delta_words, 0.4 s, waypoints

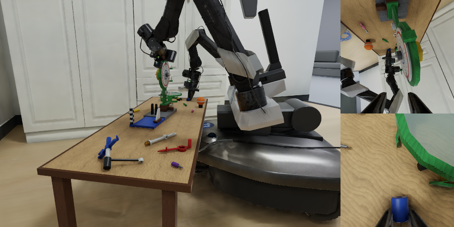R 136 285 1510, -25 96 -11, -45 -1 89, 20. L -16 10 1060, 19 30 93, -94 -21 26, 30. Camera 600, 0 25 97, 100 0 0

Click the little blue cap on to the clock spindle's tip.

R left 5 up 34 near 24 tipnear 3 cw 3 close 20 L right 6 down 2 away 4 tipnear 1 cw 8 tipleft 7 open 1
